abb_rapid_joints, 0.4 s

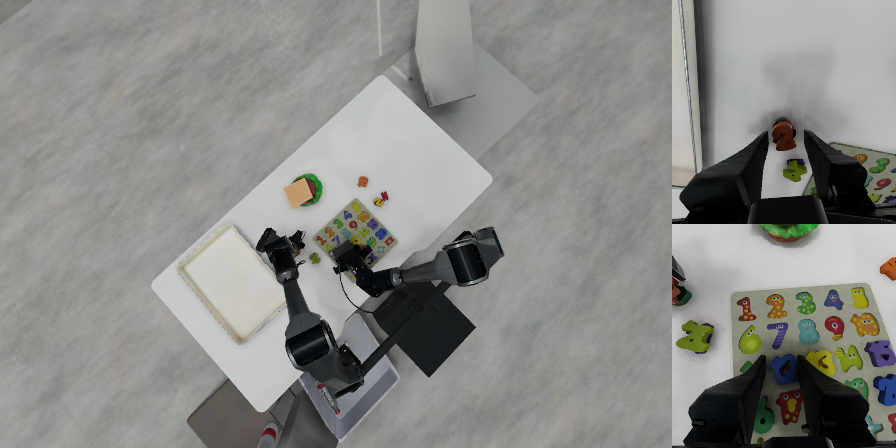R joints 66 125 -78 -46 49 104, 281 43 19, 53 -8 -84, -13 -99 1, 35. L joints -18 124 -88 -1 59 -34, 400 183 32, -1 0 -100, 32 -95 0, 44. Camera 290 79 943, 9 -8 -99, -66 -75 0
T_ROB_R: MoveAbsJ [65.5,125.0,-78.4,-45.5,48.9,104.5], vmax, fine, tool0;
T_ROB_R: g_MoveTo 35.5;
T_ROB_L: MoveAbsJ [-18.2,123.6,-88.2,-0.5,58.7,-34.3], vmax, fine, tool0;
T_ROB_L: g_MoveTo 43.8;

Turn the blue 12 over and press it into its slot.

T_ROB_R: MoveAbsJ [65.5,125.1,-78.6,-45.5,49.0,104.5], vmax, fine, tool0;
T_ROB_R: g_MoveTo 35.2;
T_ROB_L: MoveAbsJ [-18.2,123.6,-88.2,-0.3,58.4,-34.8], vmax, fine, tool0;
T_ROB_L: g_MoveTo 38.6;
